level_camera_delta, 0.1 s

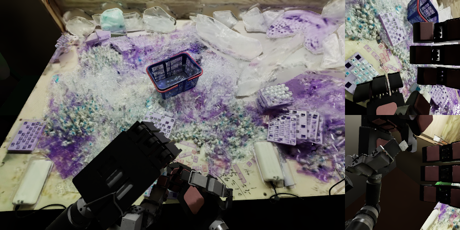R 10 448 79, -13 -43 89, -88 46 9, 36, tips -21 92 161, -34 129 158, -38 149 132, -40 167 106. L -8 391 87, 95 29 -12, -12 0 -99, 13, tips -19 -100 155, -30 -118 138, -41 -127 106, -39 -147 82. Camera 619, 1 85 53, 100 -2 0

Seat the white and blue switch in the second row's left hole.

R500500500500500500499t500500500i500500500m500500500 L496499500500500500499t499500501i500500500m500500500
